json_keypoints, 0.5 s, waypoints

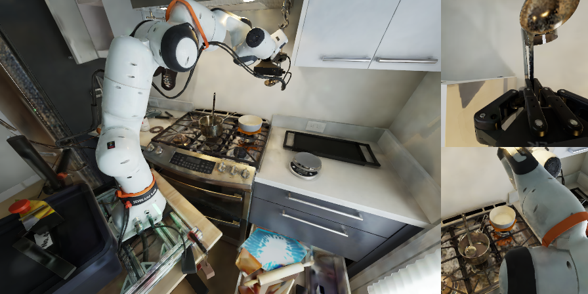R 869 -65 513, 94 13 -33, -15 99 -4, 10. Camera -74 -518 648, 58 57 -59, 69 -73 -2
{"arm": {"points": [756.4, -80.3, 552.6, 870.8, -79.8, 513.5, 866.4, -50.3, 512.4]}}

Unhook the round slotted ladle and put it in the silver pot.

{"arm": {"points": [724.2, -15.6, 588.6, 832.7, 3.7, 539.9, 829.8, 22.8, 545.2]}}
